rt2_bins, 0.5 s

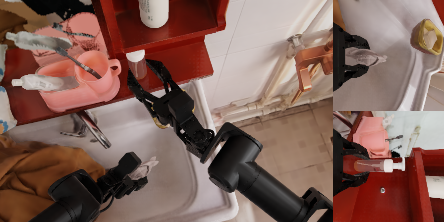R 573 -10 47, 92 37 -9, 37 -93 0, 42. L 377 58 -338, 26 -46 -85, -87 -49 0, 39. Camera 166 17 902, 30 -8 -95, -24 -97 0

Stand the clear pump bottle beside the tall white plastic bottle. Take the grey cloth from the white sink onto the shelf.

0 128 128 128 128 128 128 178 128 128 129 128 128 128 180
